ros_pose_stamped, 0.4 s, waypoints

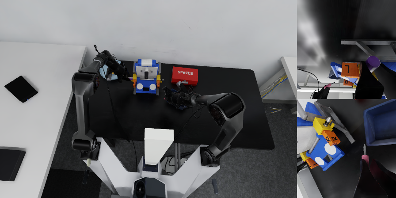R 321 -90 125, 50 28 -82, -56 -62 -55, 11. L 456 160 111, 1 -53 -85, 100 1 0, 20. Camera -150 14 988, 46 1 -89, 5 -100 2
right_pose: {position: {x: 0.3214, y: -0.0896, z: 0.1251}, orientation: {x: -0.881, y: 0.365, z: -0.185, w: 0.236}}
right_gripper: {position: 0.0109}
left_pose: {position: {x: 0.4561, y: 0.1600, z: 0.1113}, orientation: {x: 0.677, y: 0.682, z: -0.194, w: 0.197}}
left_gripper: {position: 0.0199}

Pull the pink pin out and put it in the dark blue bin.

right_pose: {position: {x: 0.2881, y: -0.0988, z: 0.1036}, orientation: {x: -0.925, y: 0.160, z: -0.302, w: 0.165}}
right_gripper: {position: 0.0043}
left_pose: {position: {x: 0.4561, y: 0.1600, z: 0.1113}, orientation: {x: 0.676, y: 0.683, z: -0.194, w: 0.197}}
left_gripper: {position: 0.0081}
